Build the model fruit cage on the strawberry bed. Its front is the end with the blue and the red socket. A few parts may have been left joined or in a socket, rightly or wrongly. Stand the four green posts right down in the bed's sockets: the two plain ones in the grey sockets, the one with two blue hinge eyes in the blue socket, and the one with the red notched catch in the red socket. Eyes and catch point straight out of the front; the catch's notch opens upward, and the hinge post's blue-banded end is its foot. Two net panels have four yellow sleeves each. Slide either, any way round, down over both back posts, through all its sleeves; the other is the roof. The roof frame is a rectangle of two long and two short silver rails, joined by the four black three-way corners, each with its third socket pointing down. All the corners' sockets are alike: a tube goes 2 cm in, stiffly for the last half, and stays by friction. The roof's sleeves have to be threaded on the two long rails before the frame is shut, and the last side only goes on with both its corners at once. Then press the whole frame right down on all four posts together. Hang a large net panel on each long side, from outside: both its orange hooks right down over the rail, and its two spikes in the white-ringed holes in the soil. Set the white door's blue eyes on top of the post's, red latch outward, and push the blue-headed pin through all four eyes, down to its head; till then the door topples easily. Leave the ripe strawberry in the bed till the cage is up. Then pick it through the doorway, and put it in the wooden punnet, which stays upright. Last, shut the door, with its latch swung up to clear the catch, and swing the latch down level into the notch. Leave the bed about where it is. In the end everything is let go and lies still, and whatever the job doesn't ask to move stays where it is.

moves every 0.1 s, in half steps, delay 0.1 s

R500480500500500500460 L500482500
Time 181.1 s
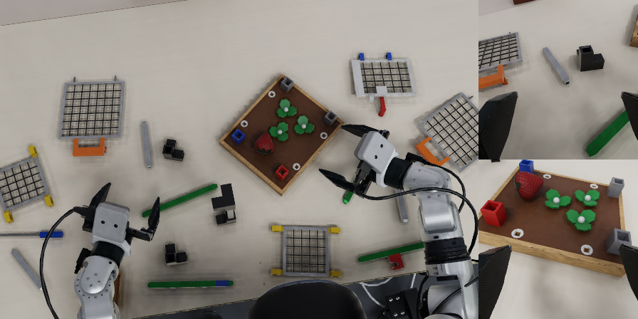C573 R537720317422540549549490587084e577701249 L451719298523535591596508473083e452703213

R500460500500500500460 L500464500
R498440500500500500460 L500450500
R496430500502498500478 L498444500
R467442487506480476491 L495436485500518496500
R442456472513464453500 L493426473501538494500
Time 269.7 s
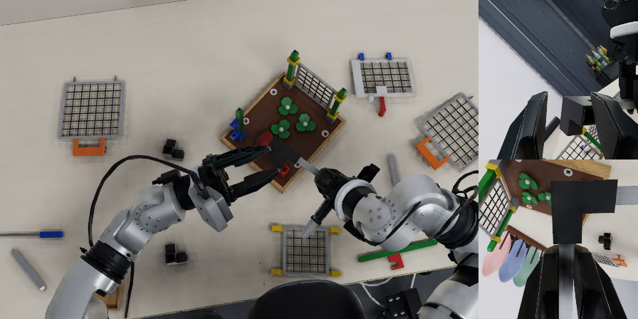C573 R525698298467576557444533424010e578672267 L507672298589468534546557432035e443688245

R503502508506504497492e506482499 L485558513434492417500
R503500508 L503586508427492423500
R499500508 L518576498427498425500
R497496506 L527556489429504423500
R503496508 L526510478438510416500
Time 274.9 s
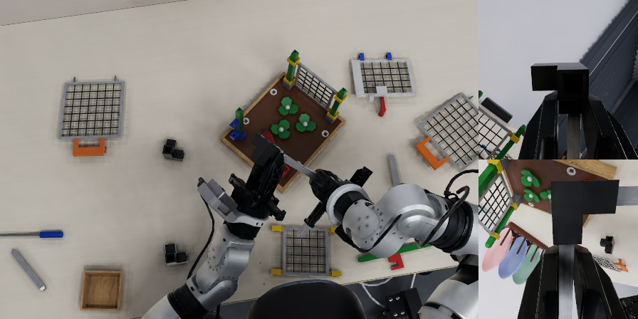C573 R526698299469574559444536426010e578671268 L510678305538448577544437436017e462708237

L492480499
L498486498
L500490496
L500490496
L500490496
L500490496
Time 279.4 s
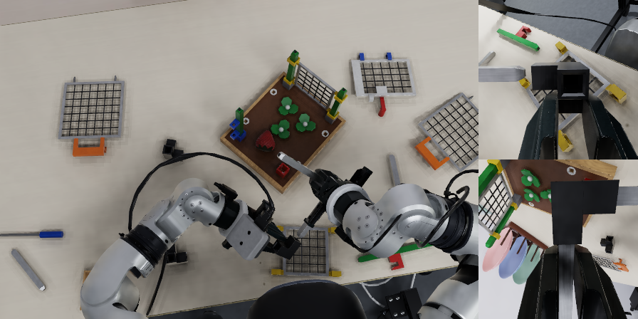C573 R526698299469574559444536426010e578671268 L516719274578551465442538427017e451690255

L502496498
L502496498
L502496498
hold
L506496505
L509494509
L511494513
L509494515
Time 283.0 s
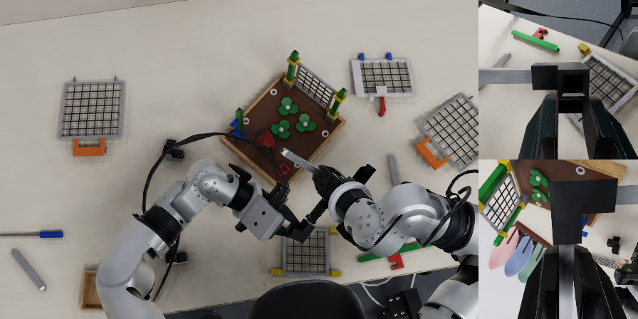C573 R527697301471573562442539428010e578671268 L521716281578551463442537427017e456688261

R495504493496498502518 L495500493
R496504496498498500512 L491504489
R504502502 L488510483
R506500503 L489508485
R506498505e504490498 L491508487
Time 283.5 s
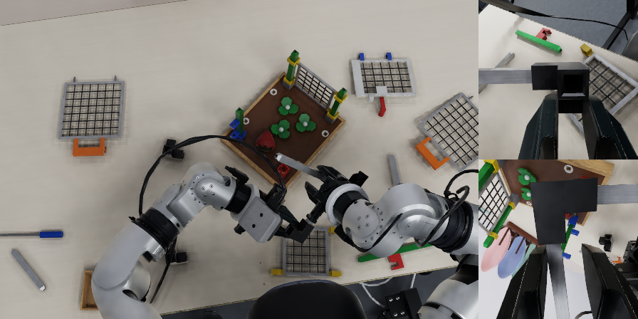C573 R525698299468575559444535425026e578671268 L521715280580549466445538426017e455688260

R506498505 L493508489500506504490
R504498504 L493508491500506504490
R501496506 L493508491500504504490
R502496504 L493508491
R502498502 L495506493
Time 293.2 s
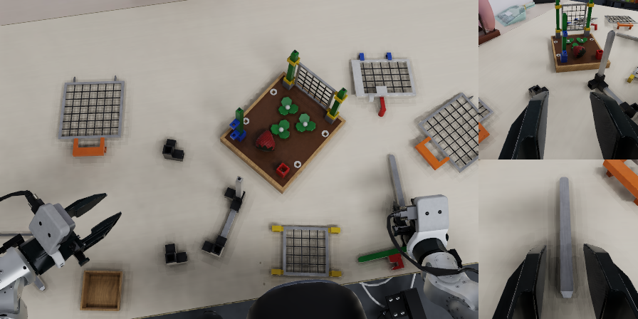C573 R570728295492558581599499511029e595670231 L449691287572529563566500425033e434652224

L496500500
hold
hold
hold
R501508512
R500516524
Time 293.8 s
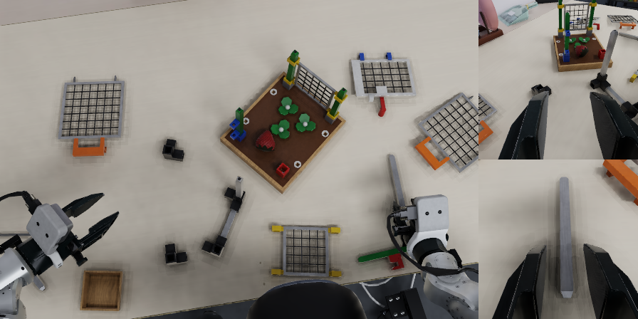C573 R569728296491558581599500511029e595672232 L448691287571529564566500425033e434652224

R504522526
R506524521
R507520515
R505516513
R505510507
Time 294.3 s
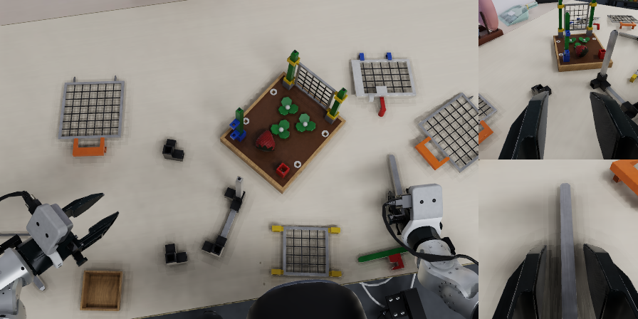C573 R569732301491558581599500511029e595677233 L448691287571529564566500425033e434652224

R504504502
hold
hold
hold
R502500500500500500472
R502500500500500500472
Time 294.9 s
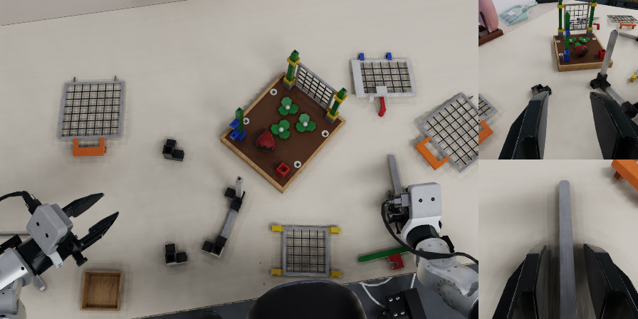C573 R569733301492558581599499511022e594678233 L448691287571529564566500425033e434652224

R502500500500500500486
R502500500500500500492
R502500500500500500492
R502500500500500498492
R502476502
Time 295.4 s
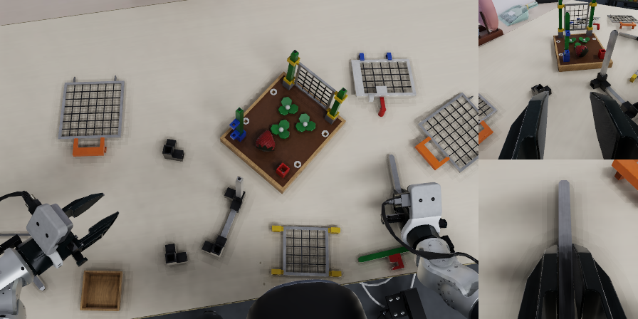C573 R569733301491558581599500511010e594678233 L448691287571529564566500425033e434652224

R500456502
R458440516513476493492
R421436533523454488492
R399430545537432473492
R394432542542424464492
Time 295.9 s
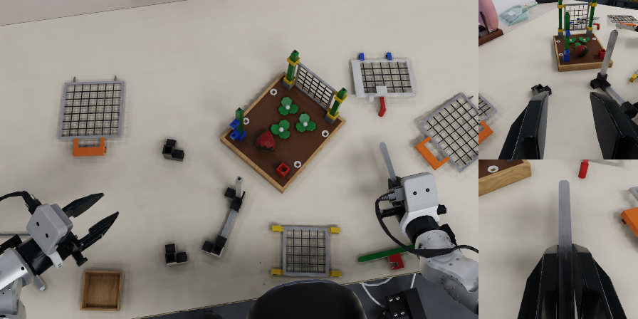C573 R560720306478549584594487532010e595673237 L448691287571529564566500425033e434652224

R406430541546424456492
R420428543549428452492
R438426544551432449492
R443424545551432449492
R439428532549430446492
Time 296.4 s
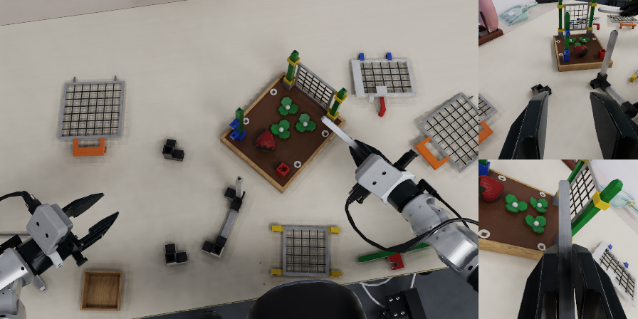C573 R543705316447533578557446562010e593675244 L448691287571529564566500425033e434652224

R430432519547430446492
R414446498547428446492
R403454483547428448492
R393462466549430446492
R388464455551432447492
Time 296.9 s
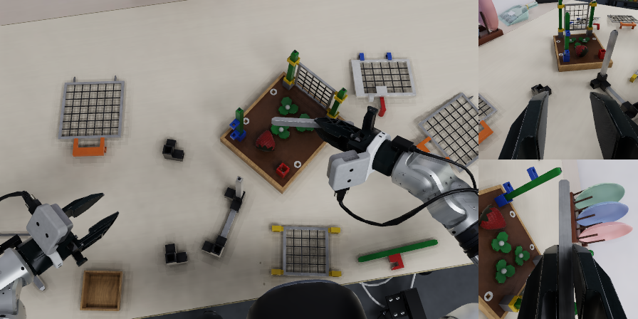C573 R524690317422534553495413549010e587675256 L448691287571529564566500425033e434652224

R387470441555434449492
R390472433557434451492
R399480422559434453492
R403484416561434454492
R420500410561436454492
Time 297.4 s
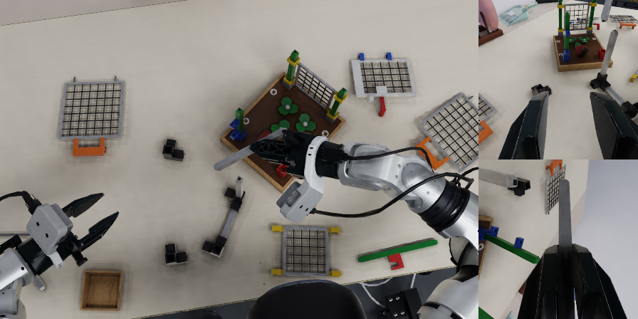C573 R499683304417548527449414494010e576672269 L448691287571529564566500425033e434652224

R433512407563436452492
R454538409561436450492
R468556413559436445492
R487580424560438443492
R496592431560440443492
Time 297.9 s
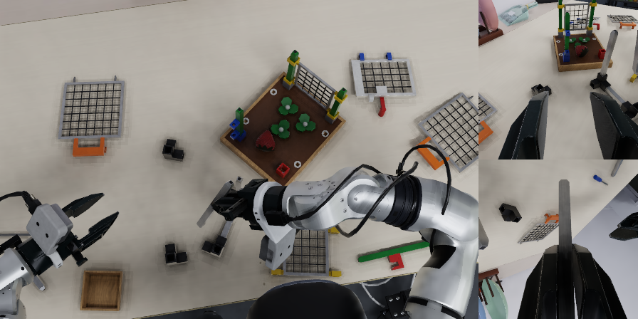C573 R487690284429569515441454434010e564666276 L448691287571529564566500425033e434652224

R501588448559446451492
R500576458556450461492
R500544480538470480492e465512505
R499516494519486492492
R498500500506496499492
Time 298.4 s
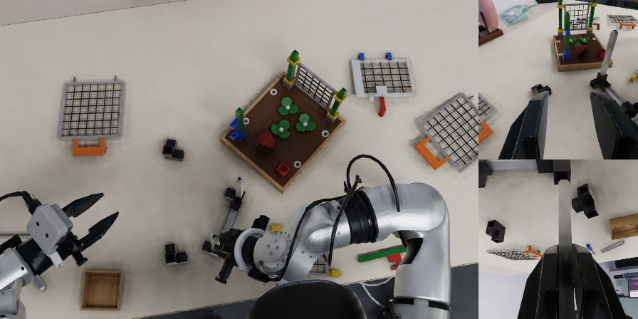C573 R487707274446581521462498408010e553667279 L448691287571529564566500425033e434652224

R496494498
R494494497
R494494497
R496494498
R496496498
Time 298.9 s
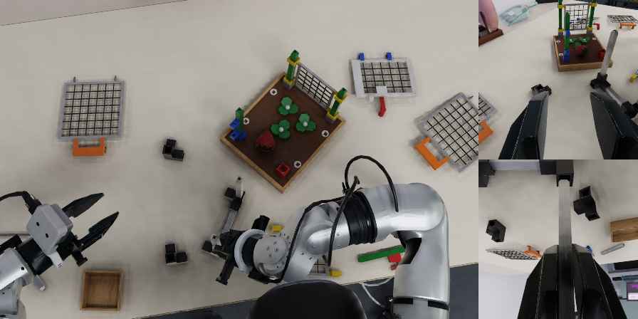C573 R487707274446581521463499407010e553668279 L448691287571529564566500425033e434652224

R498496498
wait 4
R500502500
R498504500498500498492
R498510500
R500516498
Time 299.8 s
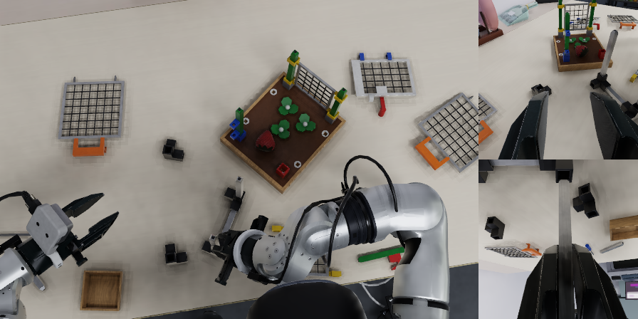C573 R486706274445581521463499407010e553667279 L448691287571529564566500425033e434652224

R502518500
R502520502
R500520500
R500518500
R500518498
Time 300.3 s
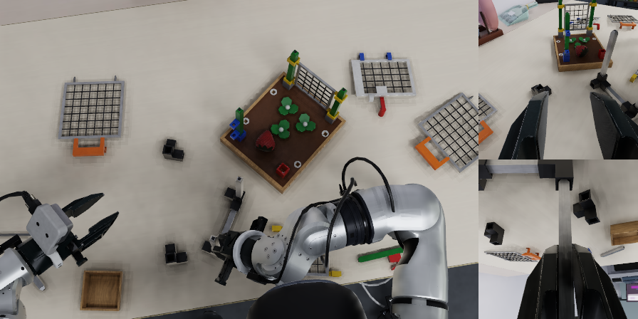C573 R486709274446582521463499407010e552669279 L448691287571529564566500425033e434652224

R500520498
R500520500
R500520500
R500520500
R502520498
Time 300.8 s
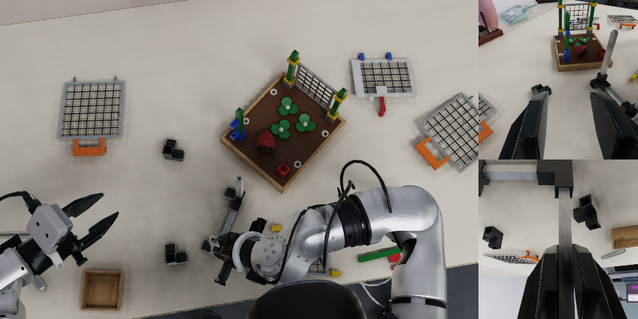C573 R486712274446581521463499407010e552671278 L448691287571529564566500425033e434652224

R502516498
R502512498
R502510498
R502508498
R502508498
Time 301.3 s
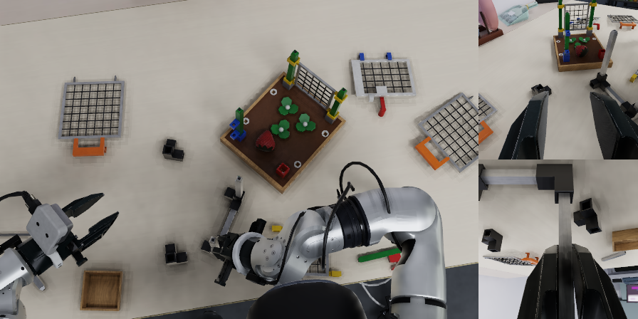C573 R486713274446581521463499407010e552672278 L448691287571529564566500425033e434652224

R502508498
R502508498
R502506498
R502506498498500498518
R502508496498500498518
R504504496498500498513
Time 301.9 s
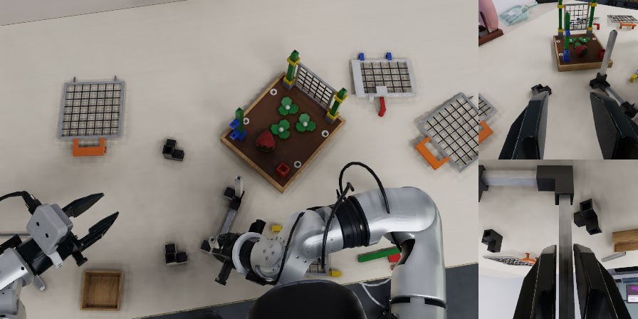C573 R486714274446582521463499407019e552672278 L448691287571529564566500425033e434652224

hold
R513480495
R521466492
R536466485489514493500
R542476482477530488500
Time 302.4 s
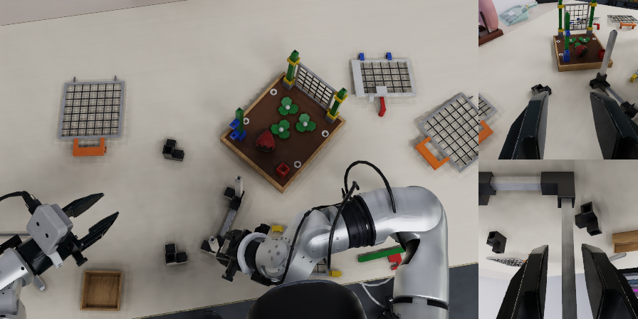C573 R489712273448583521462499408026e554671278 L448691287571529564566500425033e434652224

R550502481458554476500
R554524481447570469500
R556538483439580462500
R558542485438584460500
R558542483438584460500
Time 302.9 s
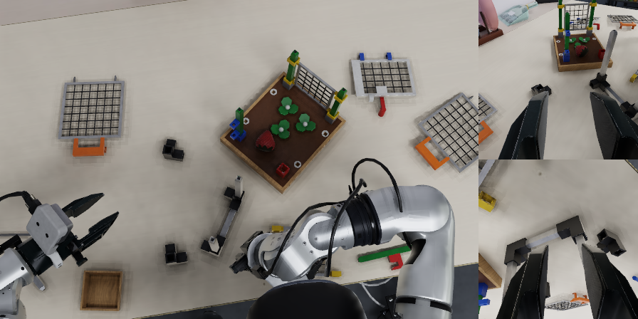C573 R501715270477597507420485442026e556669278 L448691287571529564566500425033e434652224

R556540481437584462500e510496499
R554538483439582462500e512492497
R554536485441580462500
R533522489462552476500
R517508494481524488500
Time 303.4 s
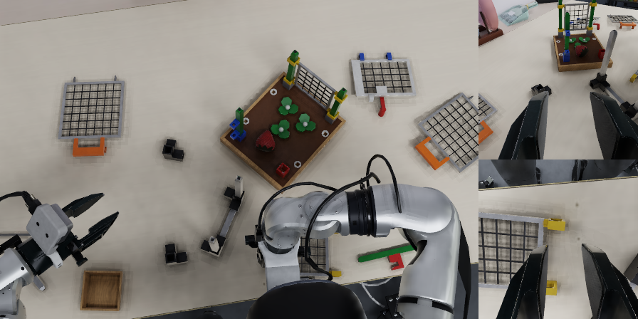C573 R512724267497596471400498501026e558671278 L448691287571529564566500425033e434652224

R504498498494506497500
hold
R500496498
R500496498
hold
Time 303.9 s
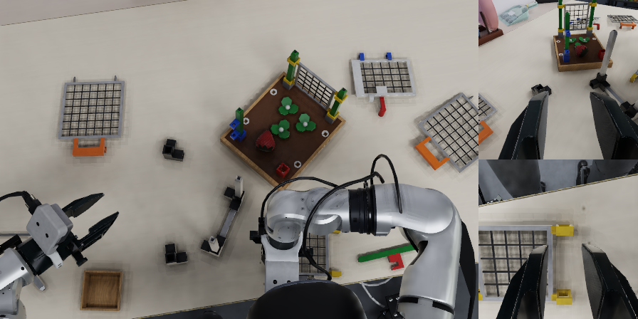C573 R513724267498595469400499503026e558672277 L448691287571529564566500425033e434652224

hold
hold
R498512498
R499528494
R499534492
R499532494e492502501
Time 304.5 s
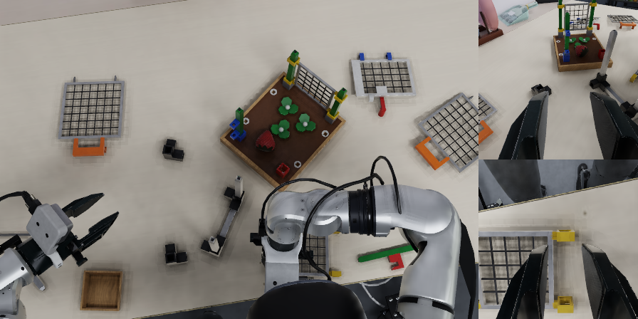C573 R513726265498595468400499504026e558672277 L448691287571529564566500425033e434652224

R498526496e492494503
R502522496
R501514494
R500506498
hold
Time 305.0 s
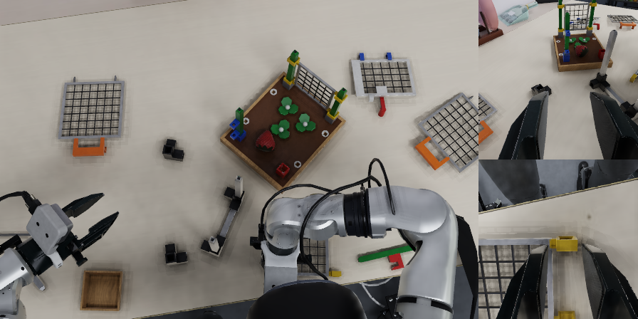C573 R513730265498595469400499505026e557673277 L448691287571529564566500425033e434652224

hold
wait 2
R500502498502498500474
R500502498502498500474
R498500498500498500486
R500500500500498500485
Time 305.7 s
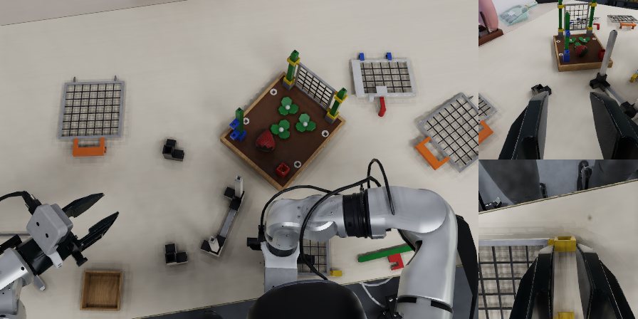C573 R513731265498595469400499504016e557673277 L448691287571529564566500425033e434652224

R500500500500500500485
R500480500
R500460502
R496424504493508509490
R491402507486516519490
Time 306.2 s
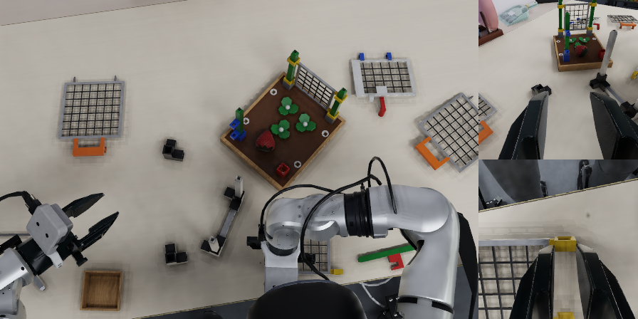C573 R513725266497595470400498505016e560670277 L448691287571529564566500425033e434652224

R482374516474532536490
R476356524467542549490
R471352531462552561490e563466468
R467356535460554564490e555476467
R466368539459556568490
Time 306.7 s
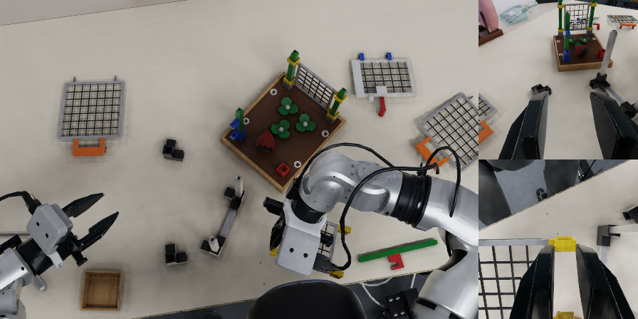C573 R510701271461582459410475536016e570663273 L448691287571529564566500425033e434652224

R466378541459558570490
R470392545459558568490
R472400546459558568490
R473416548460558566490
R478426546462558567490
